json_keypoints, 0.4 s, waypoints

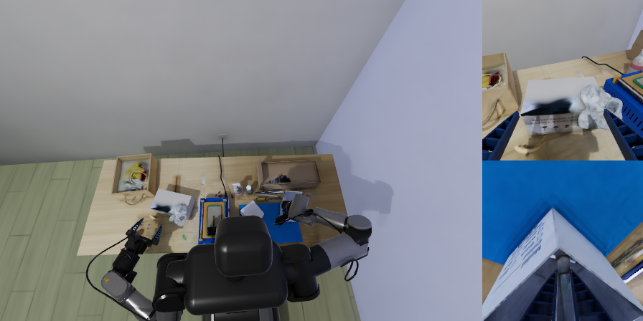R 289 -321 46, 17 -7 -98, 79 60 10, 14. L 235 418 207, 90 -35 -27, -36 -93 1, 101. Camera 21 -26 1299, 44 -2 -90, -7 -100 -1
{"right": {"points": [268.1, -313.7, 163.8, 275.4, -331.7, 44.2, 302.1, -311.3, 47.5]}, "left": {"points": [127.1, 460.0, 240.0, 213.2, 362.0, 207.7, 256.5, 475.0, 207.0]}}

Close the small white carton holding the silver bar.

{"right": {"points": [265.9, -313.6, 158.0, 267.2, -335.1, 37.7, 303.5, -307.4, 41.9]}}
